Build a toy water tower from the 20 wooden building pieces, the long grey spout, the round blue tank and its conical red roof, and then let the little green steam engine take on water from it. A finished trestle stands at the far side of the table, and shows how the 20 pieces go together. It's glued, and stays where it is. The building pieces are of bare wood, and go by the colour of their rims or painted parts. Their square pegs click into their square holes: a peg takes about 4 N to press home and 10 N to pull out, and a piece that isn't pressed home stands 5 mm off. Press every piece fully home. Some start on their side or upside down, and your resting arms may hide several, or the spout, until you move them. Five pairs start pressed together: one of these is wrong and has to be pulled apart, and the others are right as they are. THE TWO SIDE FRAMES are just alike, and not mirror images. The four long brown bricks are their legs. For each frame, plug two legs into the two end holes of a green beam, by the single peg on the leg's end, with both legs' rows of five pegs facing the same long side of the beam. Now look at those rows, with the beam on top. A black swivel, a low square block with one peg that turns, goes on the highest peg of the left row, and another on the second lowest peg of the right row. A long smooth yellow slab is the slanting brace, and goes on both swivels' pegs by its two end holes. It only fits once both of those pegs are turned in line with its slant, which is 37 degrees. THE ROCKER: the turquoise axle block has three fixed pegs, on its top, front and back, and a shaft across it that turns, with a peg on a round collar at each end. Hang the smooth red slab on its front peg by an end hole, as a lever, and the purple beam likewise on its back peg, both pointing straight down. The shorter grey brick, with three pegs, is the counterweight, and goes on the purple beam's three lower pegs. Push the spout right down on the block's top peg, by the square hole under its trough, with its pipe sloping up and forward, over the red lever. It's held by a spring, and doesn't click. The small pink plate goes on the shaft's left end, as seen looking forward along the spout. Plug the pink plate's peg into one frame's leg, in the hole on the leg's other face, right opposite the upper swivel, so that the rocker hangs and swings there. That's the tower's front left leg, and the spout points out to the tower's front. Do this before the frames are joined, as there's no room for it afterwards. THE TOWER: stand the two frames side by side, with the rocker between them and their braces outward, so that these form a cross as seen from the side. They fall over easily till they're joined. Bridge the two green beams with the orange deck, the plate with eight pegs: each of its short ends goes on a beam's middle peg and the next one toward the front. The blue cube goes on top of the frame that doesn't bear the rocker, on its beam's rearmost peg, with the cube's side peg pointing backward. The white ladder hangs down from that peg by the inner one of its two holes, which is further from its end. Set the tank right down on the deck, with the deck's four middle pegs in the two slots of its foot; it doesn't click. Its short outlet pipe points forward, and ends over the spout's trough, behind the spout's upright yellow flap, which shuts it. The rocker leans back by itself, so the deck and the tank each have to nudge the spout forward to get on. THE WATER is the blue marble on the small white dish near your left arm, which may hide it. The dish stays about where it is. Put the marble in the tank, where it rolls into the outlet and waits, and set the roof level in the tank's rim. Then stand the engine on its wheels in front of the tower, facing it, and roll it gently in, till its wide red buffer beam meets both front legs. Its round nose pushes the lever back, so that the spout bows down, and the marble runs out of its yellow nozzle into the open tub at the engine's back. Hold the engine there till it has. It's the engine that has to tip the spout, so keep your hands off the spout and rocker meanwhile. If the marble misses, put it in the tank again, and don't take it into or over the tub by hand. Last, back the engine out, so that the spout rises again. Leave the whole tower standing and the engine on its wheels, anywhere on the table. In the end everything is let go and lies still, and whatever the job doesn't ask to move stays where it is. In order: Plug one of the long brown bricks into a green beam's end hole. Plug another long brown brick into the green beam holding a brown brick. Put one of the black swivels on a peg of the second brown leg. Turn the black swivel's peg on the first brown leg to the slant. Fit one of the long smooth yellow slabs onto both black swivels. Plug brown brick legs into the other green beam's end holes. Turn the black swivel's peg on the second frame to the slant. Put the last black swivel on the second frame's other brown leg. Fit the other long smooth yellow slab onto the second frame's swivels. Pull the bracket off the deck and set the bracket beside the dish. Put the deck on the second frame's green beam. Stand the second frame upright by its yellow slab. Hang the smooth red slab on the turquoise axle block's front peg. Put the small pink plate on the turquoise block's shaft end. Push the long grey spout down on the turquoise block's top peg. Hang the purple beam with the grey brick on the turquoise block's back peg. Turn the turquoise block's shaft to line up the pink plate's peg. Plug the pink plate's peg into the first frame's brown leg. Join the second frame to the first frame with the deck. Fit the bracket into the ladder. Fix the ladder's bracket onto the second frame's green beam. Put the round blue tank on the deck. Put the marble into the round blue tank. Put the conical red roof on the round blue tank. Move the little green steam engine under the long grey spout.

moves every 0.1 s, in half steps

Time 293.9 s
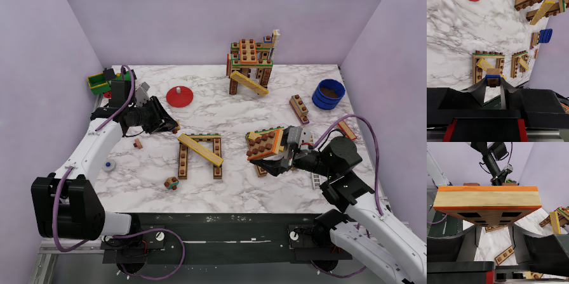C561 R529649328405500531530485594063 L467673363551569551575435513031

L391546483493472529490
L391544480490472529490
L391544473490472529490
L392544467488472528490
L396544462488474528490
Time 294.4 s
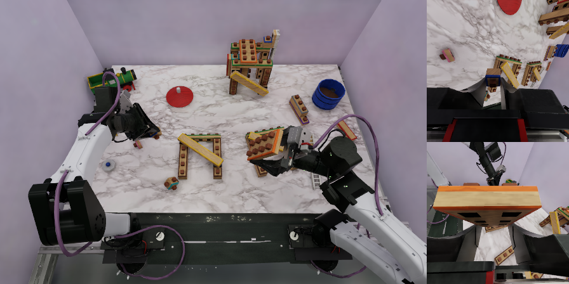C561 R529649328405500531530485594063 L448680361531578554580448529031

L396542455486474529490
L398542451484474528490
L398542447481474528490
L401540439480474527490
L406540432480476527490
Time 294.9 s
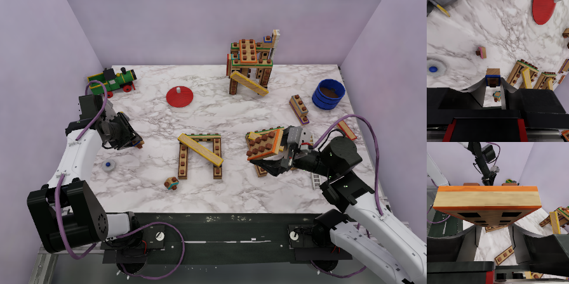C561 R529649328405500531530485594063 L432687355514585550581461544031

L408538429478476526490
L411538421476476525490
L413536418476476525490
L418536414473478526490
L424534409472478524490
